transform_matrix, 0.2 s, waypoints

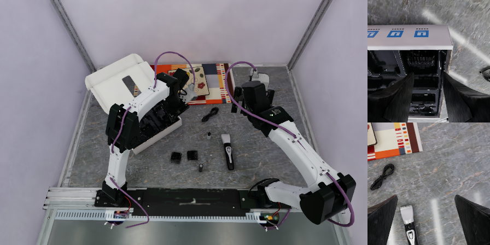R 323 -232 230, 81 -14 -57, -15 -99 3, 86. L 360 93 83, 10 -9 -99, -81 -58 -3, 40. Camera -165 -4 944, 49 4 -87, 1 -100 -3
right matrix: 0.565 -0.149 0.811 0.323 -0.064 -0.988 -0.137 -0.232 0.822 0.025 -0.569 0.230; gripper: 0.086
left matrix: 0.573 -0.814 0.097 0.360 -0.810 -0.581 -0.087 0.093 0.127 -0.029 -0.991 0.083; gripper: 0.040

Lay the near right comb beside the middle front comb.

right matrix: 0.565 -0.150 0.811 0.323 -0.065 -0.988 -0.137 -0.232 0.823 0.025 -0.568 0.230
left matrix: 0.581 -0.806 0.111 0.369 -0.800 -0.591 -0.107 0.094 0.151 -0.026 -0.988 0.086
